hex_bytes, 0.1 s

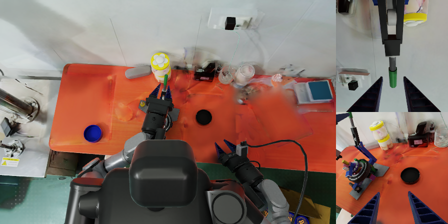R 242 1030 188, -43 39 81, 90 29 33, 50. L -17 940 425, 22 18 96, -97 -2 23, 38. Camera 1244, 0 95 31, 100 0 0

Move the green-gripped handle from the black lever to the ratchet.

800800800800800800832808800814800800800A52
